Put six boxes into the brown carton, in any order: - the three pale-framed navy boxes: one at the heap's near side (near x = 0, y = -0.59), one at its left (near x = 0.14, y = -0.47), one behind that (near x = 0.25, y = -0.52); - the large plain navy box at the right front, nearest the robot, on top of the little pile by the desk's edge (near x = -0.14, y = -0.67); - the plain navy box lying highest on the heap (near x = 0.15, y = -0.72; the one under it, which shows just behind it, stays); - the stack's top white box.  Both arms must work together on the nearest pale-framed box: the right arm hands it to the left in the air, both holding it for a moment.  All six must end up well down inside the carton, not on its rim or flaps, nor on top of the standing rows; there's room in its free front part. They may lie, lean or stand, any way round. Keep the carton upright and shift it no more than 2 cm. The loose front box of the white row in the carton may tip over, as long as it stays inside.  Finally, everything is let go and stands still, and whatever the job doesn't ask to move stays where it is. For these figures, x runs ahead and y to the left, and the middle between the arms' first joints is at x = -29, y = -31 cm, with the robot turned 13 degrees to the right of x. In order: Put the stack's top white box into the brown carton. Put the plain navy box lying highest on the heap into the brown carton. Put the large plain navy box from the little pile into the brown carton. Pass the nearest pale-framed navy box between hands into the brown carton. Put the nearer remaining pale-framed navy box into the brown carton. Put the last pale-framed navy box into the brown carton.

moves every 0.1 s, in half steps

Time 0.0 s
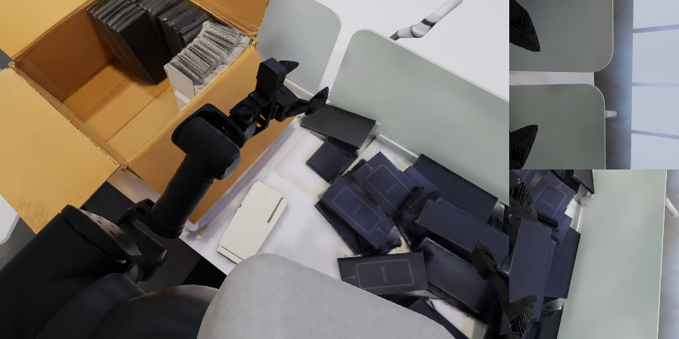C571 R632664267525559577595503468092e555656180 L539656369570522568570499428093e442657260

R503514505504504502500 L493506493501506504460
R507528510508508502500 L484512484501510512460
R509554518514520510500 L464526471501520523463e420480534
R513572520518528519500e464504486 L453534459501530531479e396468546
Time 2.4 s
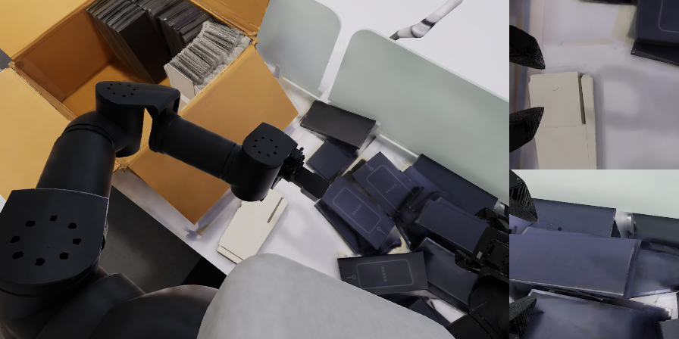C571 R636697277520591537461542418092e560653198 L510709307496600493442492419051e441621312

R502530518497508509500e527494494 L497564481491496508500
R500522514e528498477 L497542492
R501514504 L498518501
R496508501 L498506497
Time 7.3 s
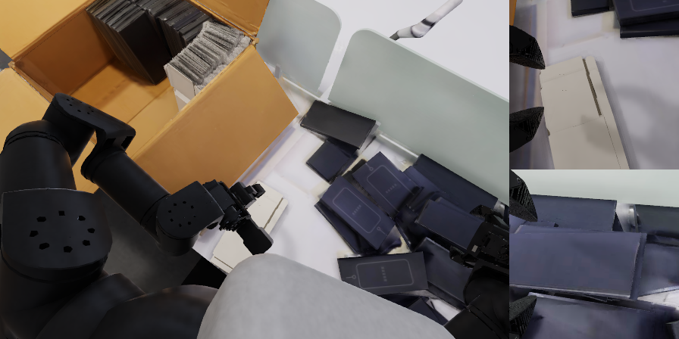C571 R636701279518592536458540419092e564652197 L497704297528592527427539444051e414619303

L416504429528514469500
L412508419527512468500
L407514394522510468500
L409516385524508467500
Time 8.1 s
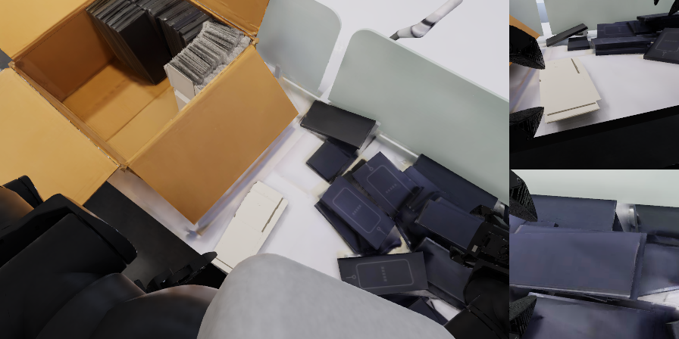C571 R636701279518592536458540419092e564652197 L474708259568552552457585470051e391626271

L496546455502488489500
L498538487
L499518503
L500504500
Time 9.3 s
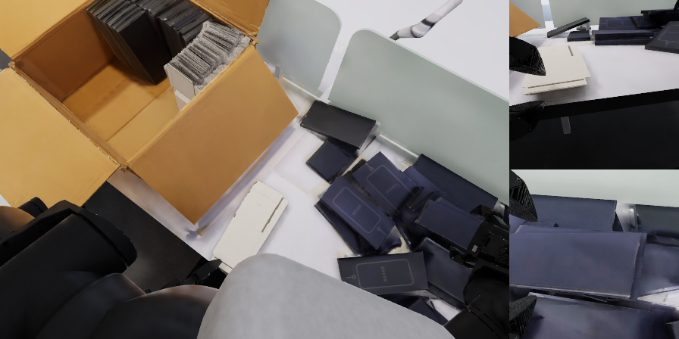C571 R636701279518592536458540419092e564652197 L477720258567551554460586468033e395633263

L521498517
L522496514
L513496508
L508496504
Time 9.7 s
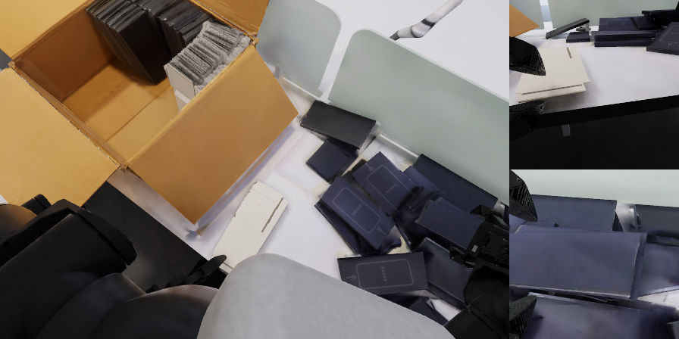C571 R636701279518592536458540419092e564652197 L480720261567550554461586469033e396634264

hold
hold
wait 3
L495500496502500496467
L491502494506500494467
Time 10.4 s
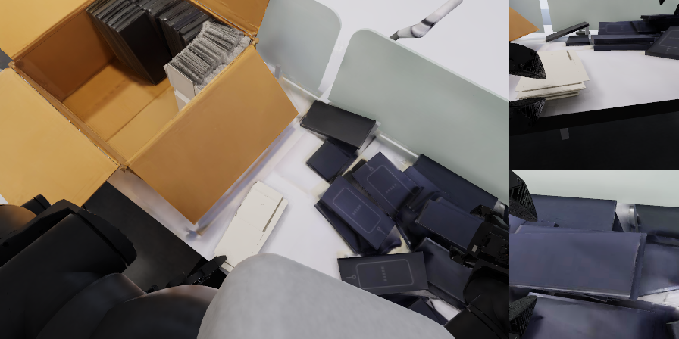C571 R636701279518592536458540419092e564652197 L480719261569547555463588470018e396634264

L489484495511500488477
L493466497517500482490
L494456499516500480491
L498456501516500480494
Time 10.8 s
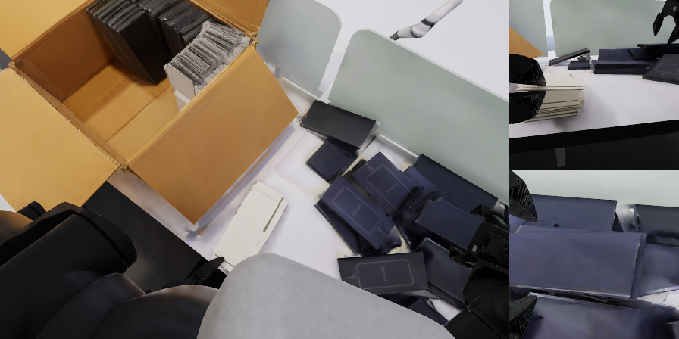C571 R636701279518592536458540419092e564652197 L480710260575530559477595481004e394633261

L499450503511500488500
L497446499
L497452499
L498466497
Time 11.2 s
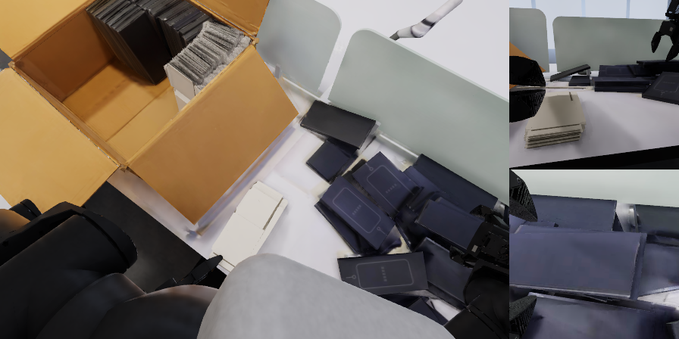C571 R636701279518592536458540419092e564652197 L480700261575525561480597484002e392631262

L499484498
L498496497
hold
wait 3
R502510503 L489484509505496497499
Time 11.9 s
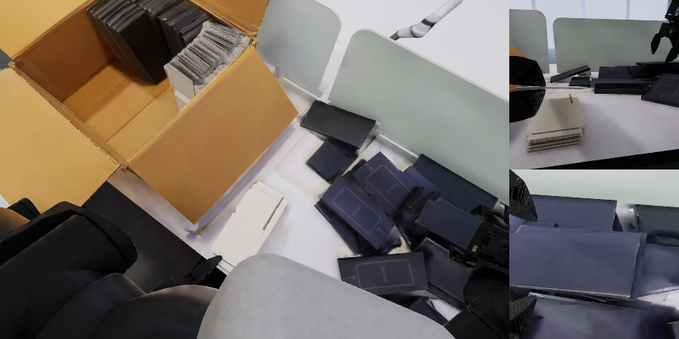C571 R636701279518591536458540419092e564652196 L480698261575525561481597485002e391629262

R503522505500502500500 L479470519509492492499
R506530508 L458440538518484483499
R504532514e527494482 L442414553525478476499
R504532514e533494478 L431404563528472477499
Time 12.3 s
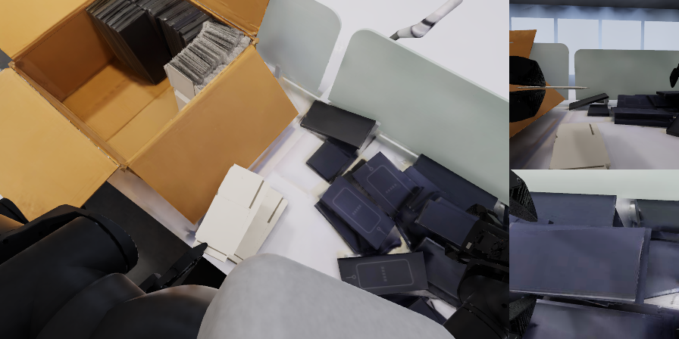C571 R638707282519591536457541420092e567652195 L470684269569505572496600498002e387624259

R506536508 L430402568529468478499e461450456
R499526506 L434402571528466481499e455440422
R500512500 L426404573527462487499
R496502491e517498467 L425406579522456490499
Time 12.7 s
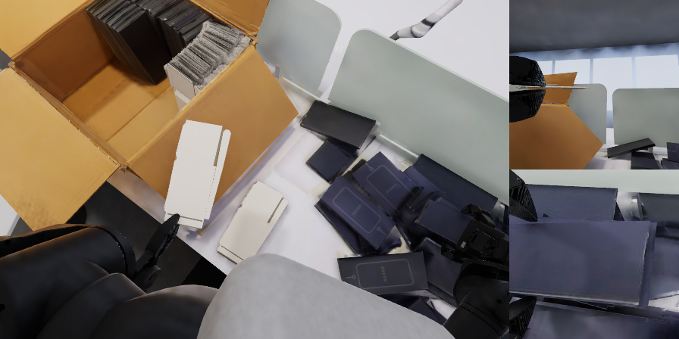C571 R638711282518591536457541419092e569651194 L457664283548482586507598517002e380614247

R491502482e516500456 L427404582519454492499
R487502477 L427410589513452491499
R485502481 L429418595507450493499e499472431
R491500482 L432428603501452490499e505484429
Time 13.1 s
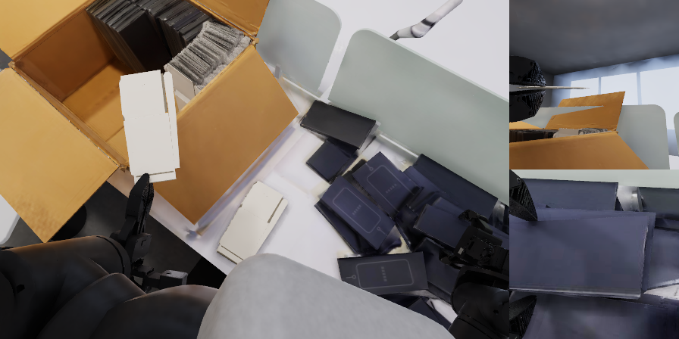C571 R635711278518591536458540419092e570651187 L443648302516475595504597525002e378608234

R493500483e509498467 L425438608495450489499
R495488489e518494469 L427456614488454486499
R497478495 L429470617482460481499
R493474493508500494500 L429490617478466478499e524548489
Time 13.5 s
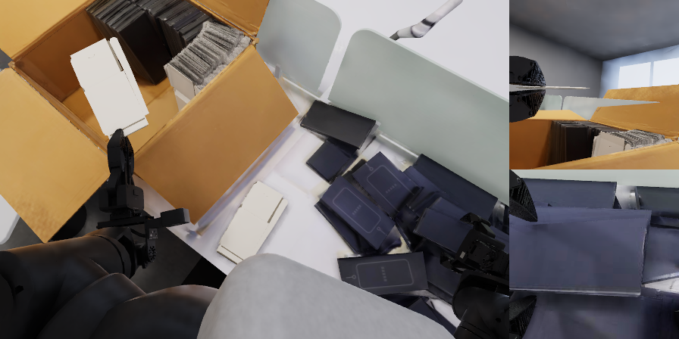C571 R635708277519591537458542420092e571651181 L428644325484490598508599512002e381612229

R492474484517502489500 L431502616480470477499e528560503
R486478468523504487500 L427520611477474477499
R486472464526506485500e458506412 L430532612474478476499
R484472462524506486500e457500411 L430542607474482479499
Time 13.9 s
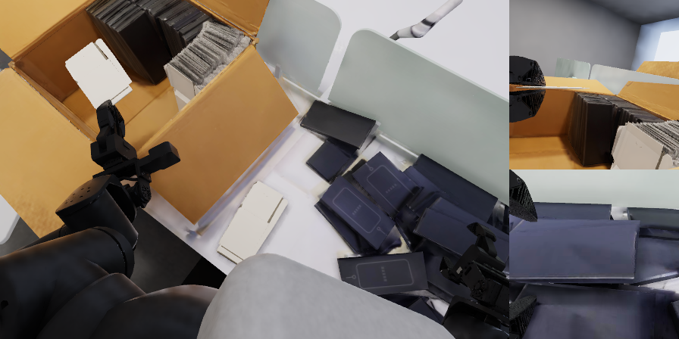C571 R633702272530580551460559430092e563653168 L414653347468516594525597492002e385622234

R481474465524502486500 L430550604472486480499
R484478470521502488500 L430560600469488482499
R487484470516504492500 L432566596469490482499
R489486483513504494500 L434574592467494483499
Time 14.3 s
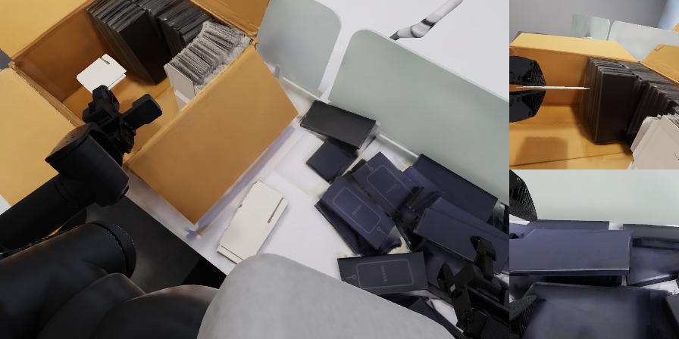C571 R630697267537569562465572440092e556652156 L402669366467544584540587470002e386625248

R493492486508502494500e491490468 L434580588466496485499
R497496492e508490476 L446576567473496489499e503496563
R496500498 L460570548483496492499e511506545
R497500502 L483560521491498497499
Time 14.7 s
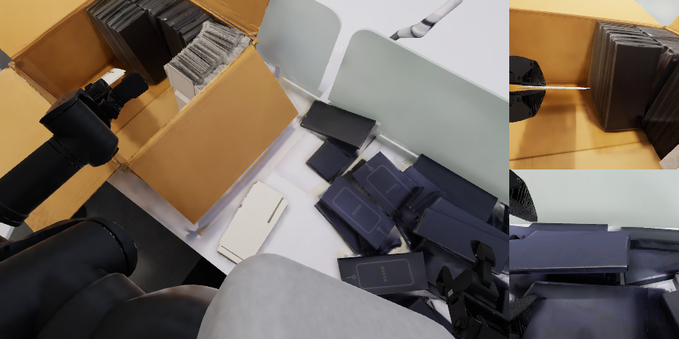C571 R630696265539567563466574442092e555651153 L394685378470560574547577456002e386623259

L492540506
L502522499
L499508498
hold
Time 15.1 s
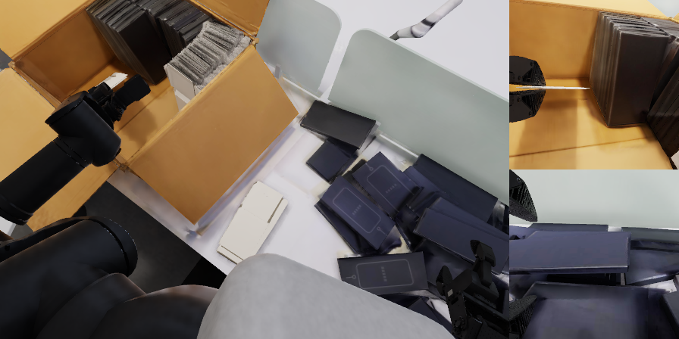C571 R630696265539567563466574442092e555651153 L393689378470561573547576455002e387624260

hold
hold
R503512508501502502460 L502518499493500497540
R506524516502502503460 L506538498488502496540
R507528522502504503464 L512556497479502494540
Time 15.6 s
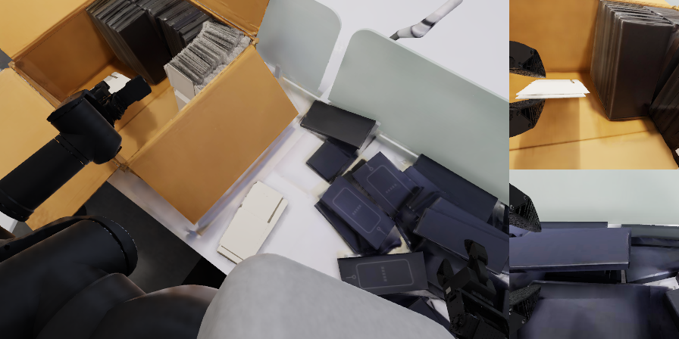C571 R631700267539567563464574443063e556651154 L394694378472566570548572450033e387624262

R509528525502504503481 L513568494477502494535
R509522525501502502494e521502520 L511560495477504494523
R511516524e526500517 L509556492477502494513
R510510522 L507548496479502494505
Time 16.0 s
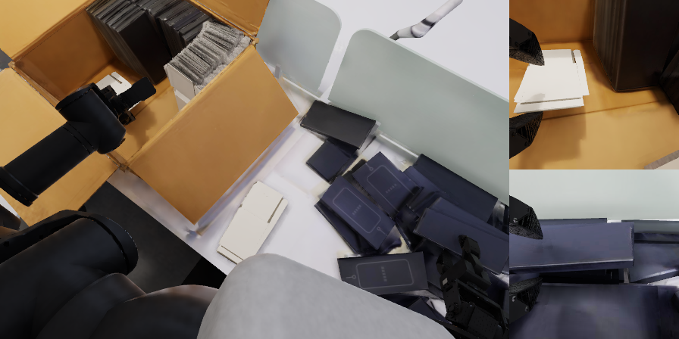C571 R633704271539567563463574444051e559652158 L397706376477578558550561438061e389623270

R509508521 L511548495478502493500
R506504513 L511540483479502494500
R502500506 L514530474482502495500
L515518468487500494500
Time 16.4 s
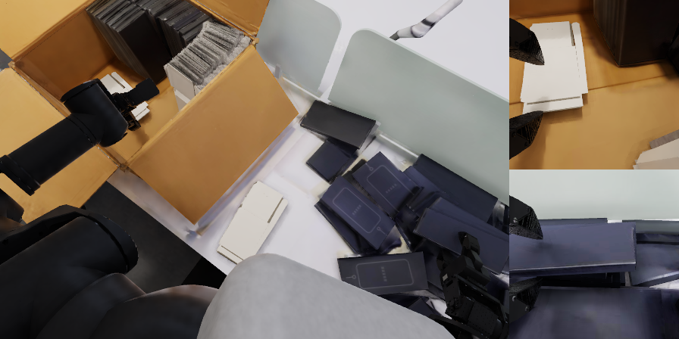C571 R634705273539567563463574444051e560652160 L399714372481586547552549430061e390621274

L512508471491500497500
Re509496496 L509502484
Re509496496 L504500495
hold
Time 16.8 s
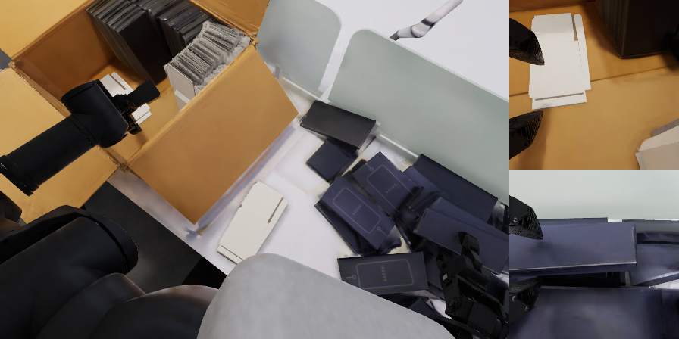C571 R634705273539567563463574444051e561652159 L400714370482588545552547429061e389621274

hold
hold
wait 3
R496492493508500494460 L502480496
R490486485518500491460 L503460493
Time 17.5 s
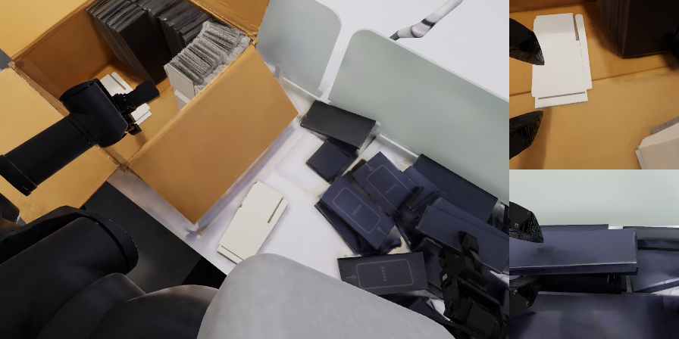C571 R633703273541562567465578448033e559652158 L401712369482588544553546429061e388619273

R488488479528500484467 L511414491506506501500
R492486484538500477485 L515382483510510501500
R492494484534500479491 L529368476521524503500
R496492486531502482495 L537368468528534503500
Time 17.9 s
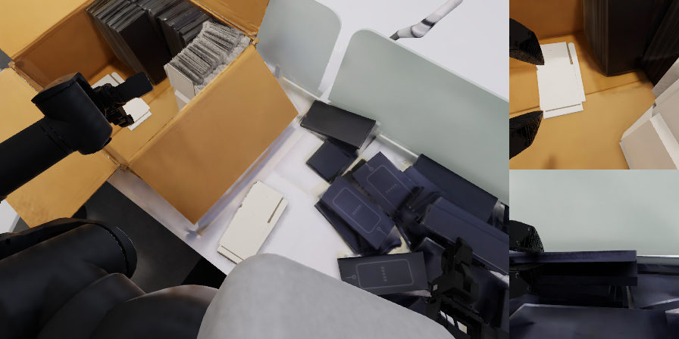C571 R632697272548535580480594472012e553651151 L406689365487583555543554428061e381612263

R499472491519502489500 L539396454527534501500
R498458494508500497500 L536412457524528501500
R502444499 L524446464514518500500
R501452497 L513466479510512501500
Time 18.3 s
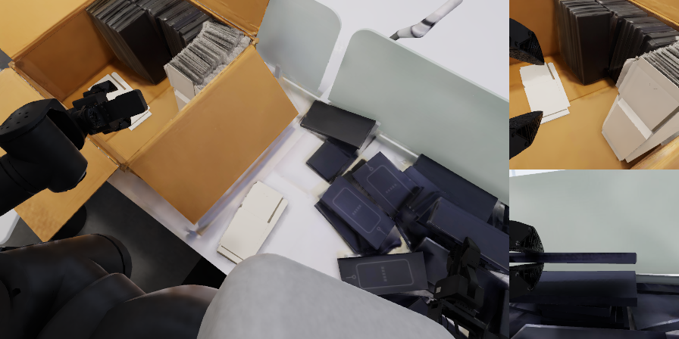C571 R632688272549528583483596478011e551650149 L413673358499574568530565430061e376605246

R501476497 L503486491506506501500
R503492498e509494492 L498496497
R502502496e508496494
hold
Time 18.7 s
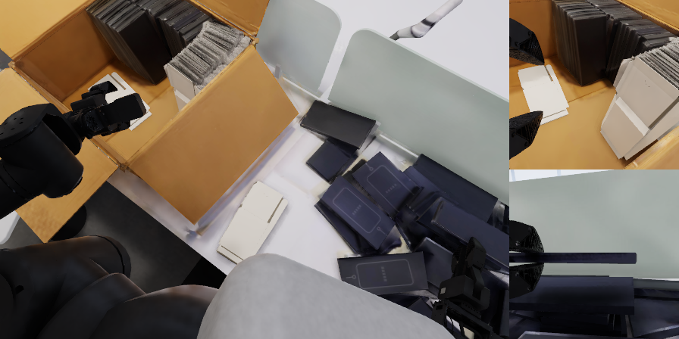C571 R633686271550527582483596478011e552649148 L413672357500573569529566430061e376603244

R497502499
hold
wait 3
R483496507 L507492493503504501489
R467492515500496500500 L516484487506508498489
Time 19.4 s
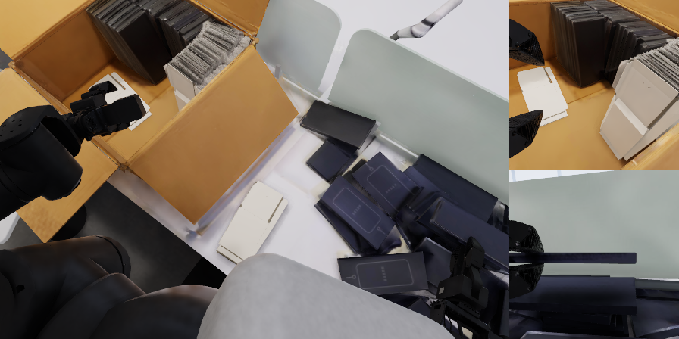C571 R631686272549527583483596478011e551649147 L414671356501571570527567431057e376602241

R427480532503488501500 L537468468512520499491
R405472542503484501500 L547454454517528501500
R385466551506480501500 L558450439519532499500
R383464552506478501500 L558450435522532500500
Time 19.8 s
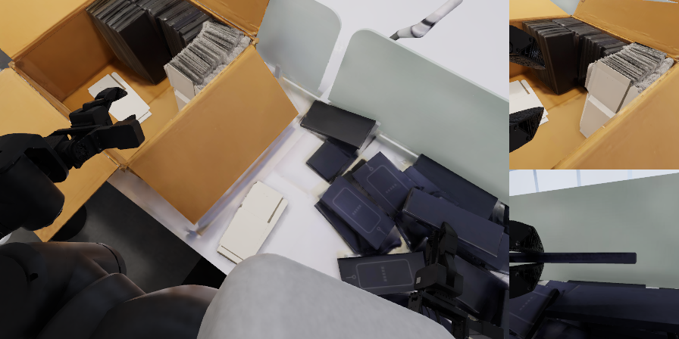C571 R611680281539525589486597479011e547649147 L425661348517560578513577437051e377594227

R381464553506476501500 L563454432522534497500
R384462553507474500500 L563462429521534496500
R383462552507470500500e516500502 L566470427520534494500
R383462552509466499500e526502507 L568476426519532492500e522460454
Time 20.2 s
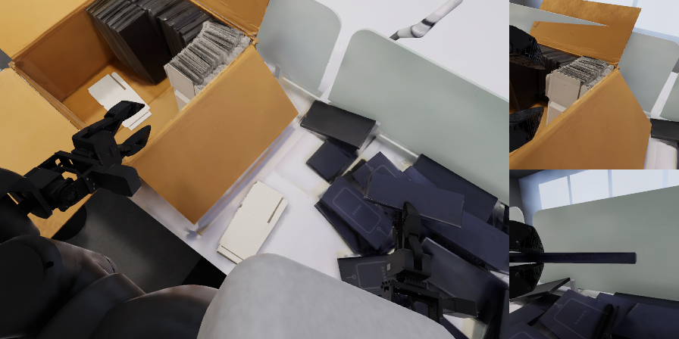C571 R587672291520521596490598481011e547649147 L441651334541545580501587451051e381583213

R383460552509464499500 L567488424519532492500e516470470
R385462551509464499500 L569496423519534492500
R385460551510464501500 L573504425517534493500
R385462551510464501500 L576508430518534495500
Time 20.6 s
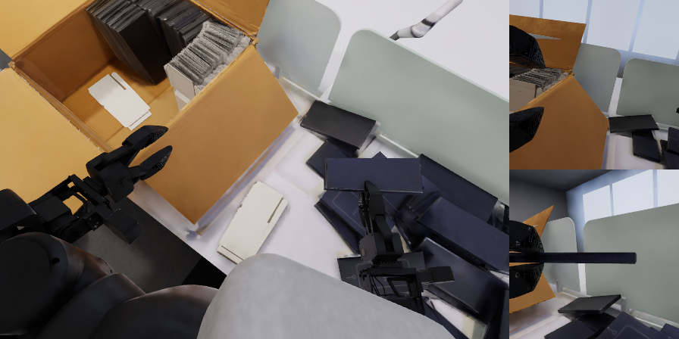C571 R562665302494514599494599485011e553651152 L457648319562530572494594466051e382581210

R385464551510464501500 L583512440520536494500
R386464549510464501500 L585512451519536492500
R387464551511464502500 L588512466519534492500
R389462553513464501500 L590510476522536493500
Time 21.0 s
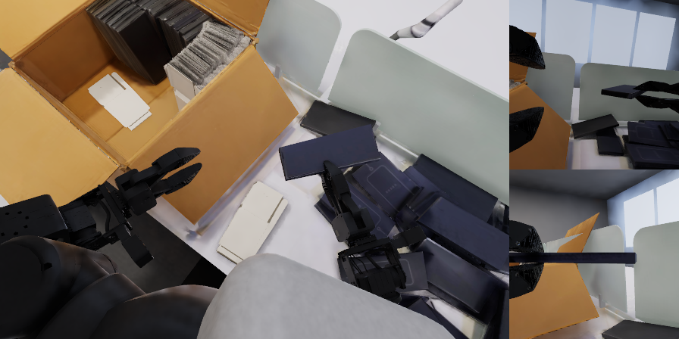C571 R538658311468507594496600491011e557654164 L475650309580517557492598483051e379590219

R404468547511470502500 L597506493522536490500
R421472541509476503500 L598504507522534490500
R447482528507484503500 L592502518514524493500
R467486519506490501500 L584504525507514496500
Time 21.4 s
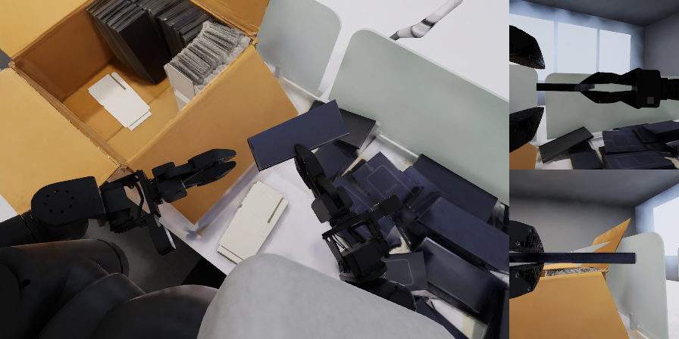C571 R523653318453501588496600497011e560655175 L493651311591506541494600497051e377605235

R487494509 L573502526503506498500
R497496502e522494504 L564502524
Re524494501 L544500516
L528498510
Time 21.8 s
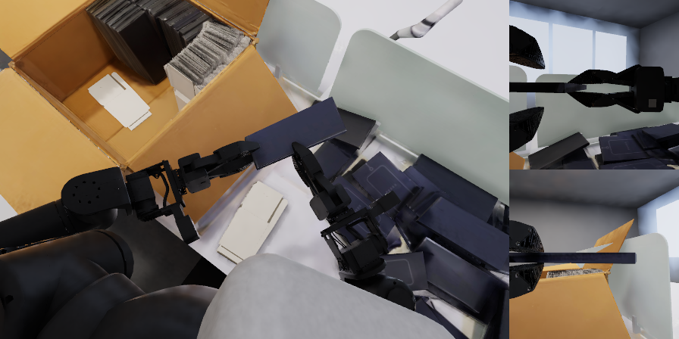C571 R522653318452500588495600497011e562654177 L504652315592505540495600498051e380614244

L512502507
L505502504
hold
hold
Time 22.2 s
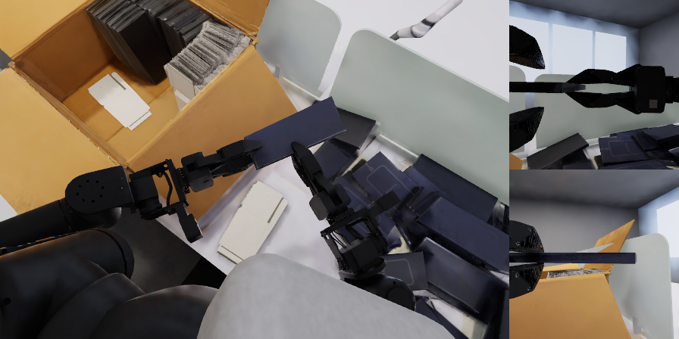C571 R522653319452500588495600498011e563654177 L505652315592505539495600498051e380615245

hold
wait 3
L500500500500500500460
L500500500500500500460
L500500500500500500466
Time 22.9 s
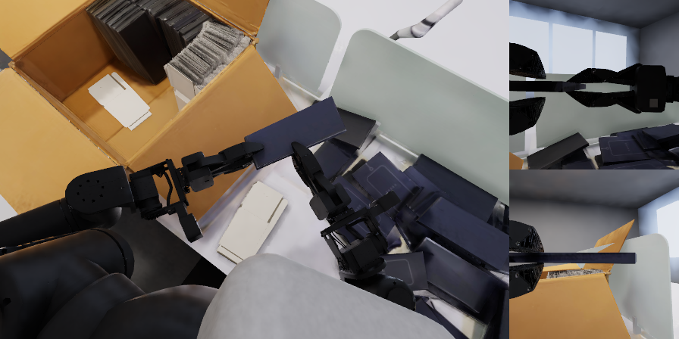C571 R522653319452500588496600498011e563654177 L505652315592505540495600498019e380615245

L500500500500500500484
L500500500500500500495
L500500500
hold
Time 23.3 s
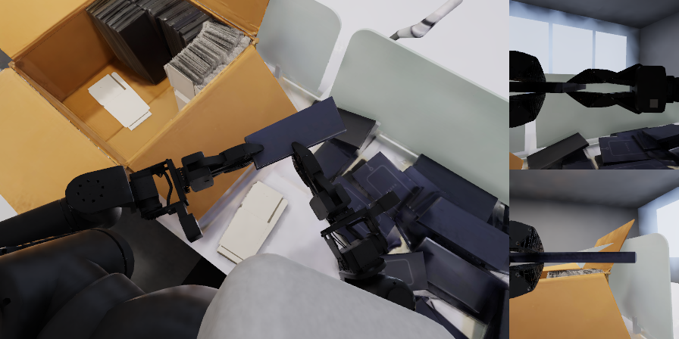C571 R522653319452500588496600497011e563654177 L505652315592505540495600498011e380615245

hold
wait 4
R498500501500500500531
R498500501500500500531 L499500498
R500500500500500500523 L500500500
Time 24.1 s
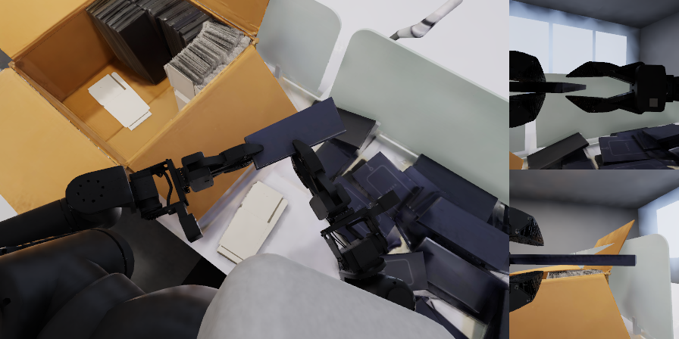C571 R522652319452500588495600498036e563654177 L505652315592505540495600498011e380615245

R500502500500500500508
hold
R500504500
R500504500
R500504500
R511504483 L491498516
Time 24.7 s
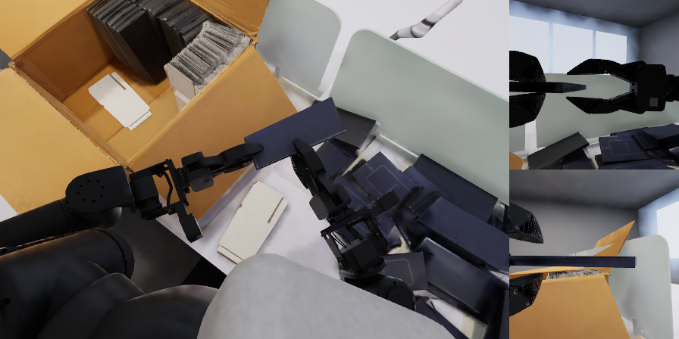C571 R522652318452499588495600498040e563654175 L505652316592505539495600498011e380615244

R520504465 L481498532
R546506428487498499500 L444494557499486498500
R563504403474496498500 L414490569498472497500
R579502392471496493500 L391488571496462498500
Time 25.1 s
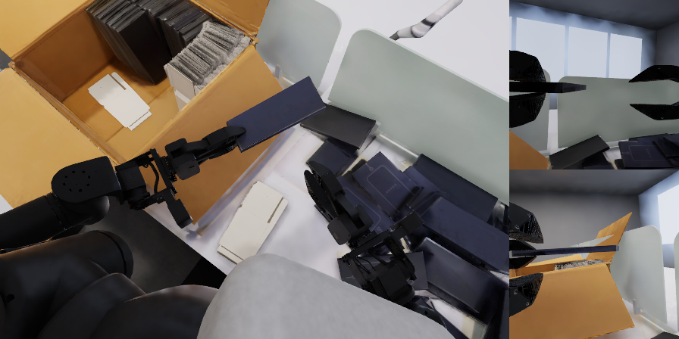C571 R532653303450510586496599486040e571649163 L493650327586504551498600496012e379612241

R579502387473494492500 L381484567494458499500
R580510386477494491500 L379476557494458499500
R581514388482494491500 L379472549494458502500
R584520388486494490500 L376472542491458504500
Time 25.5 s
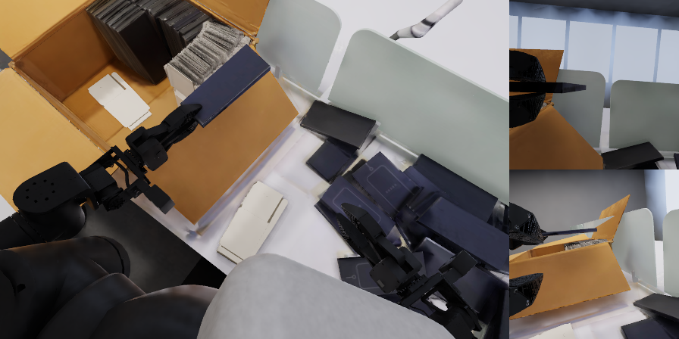C571 R547654280446525581502596472040e583633144 L468646339567508574500599490012e380607226

R585524390492494488500e531410424 L373470537491458504500
R586534392497496488500e510422433 L371472531487458506500
R588538393499498488500 L371476526484458508500
R586544392498500487500 L371484523483458507500
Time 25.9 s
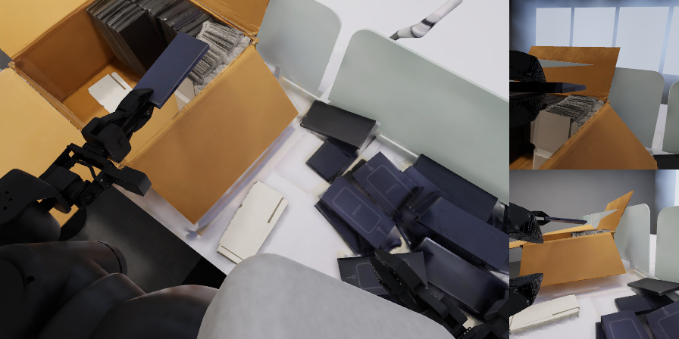C571 R563659258445529578511595472040e586618132 L441643346540520589500598478012e383601213

R586546392500500486500 L370492522480456506500
R585550393500502486500 L377508525476456504500
R585552397500504486500 L386516528478458503500
R581554398499504484500 L399532539477460501500e484526544
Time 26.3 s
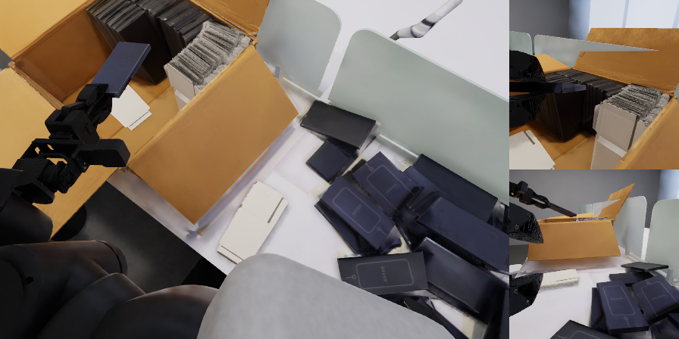C571 R579669235447534578522594473040e580615125 L414647351509538592508592462012e385602212

R582554400498504482500 L409544547477460501500e477540573
R576560401496502483500 L425560560478460500500
R573564403493502483500 L435576568480460499500
R566574405491502482500 L456586578482464502500
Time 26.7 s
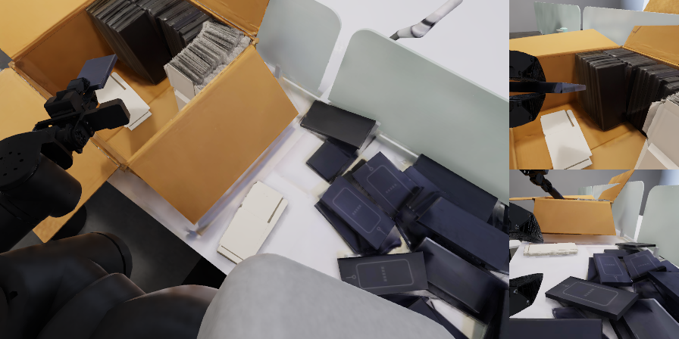C571 R595682215453542578533590471040e577614122 L396661363481552583521585451012e382613234

R562584406489500483500 L469592583485466503500
R551598418486496486500 L486596587485468503500
R542610426481492486500 L494596588486470504500
R524604457486492490500 L502584568492480506500
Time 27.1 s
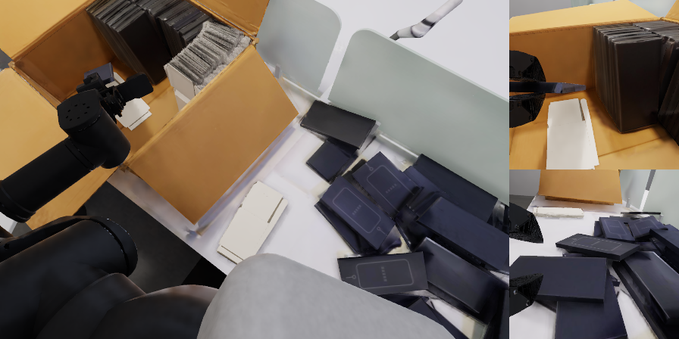C571 R605702200456555572544582464040e581613124 L392681379462559571530581449012e388624263

R509596482491492494500e513544534 L504578545495488503500
R497566499496496498500e502544528 L502564518496492501500
R497538514 L503542505
R500516507 L503520501
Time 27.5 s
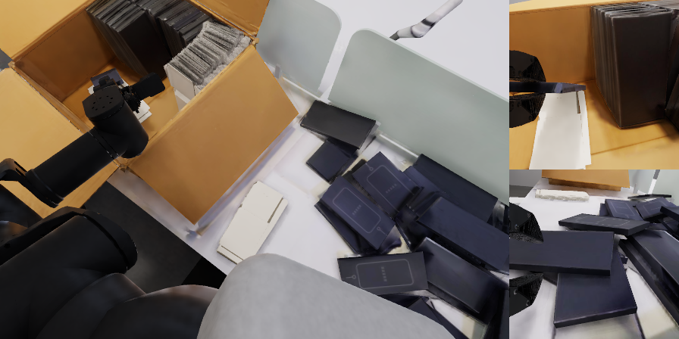C571 R605714199456557569547580463040e583619129 L392691383458560568532580449012e394630271

R498506501 L501508497
hold
hold
R497512507 L502512496495500496540
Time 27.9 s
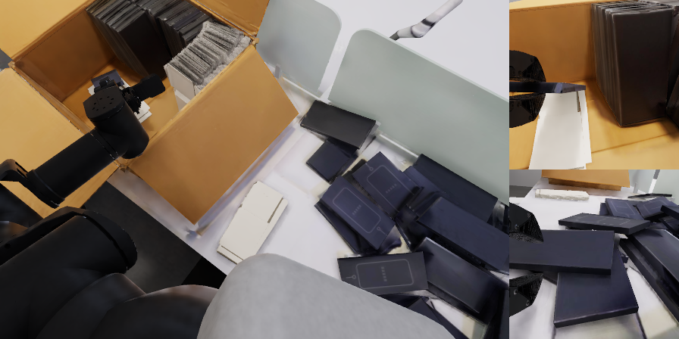C571 R605714200456557569547580463040e582619129 L392692383458561567532579448015e395630271

R494520513 L503526493490500492540
R488524518 L505544489481498486540
R487522521 L506556487473498482524
R486516522 L505554489477498484513
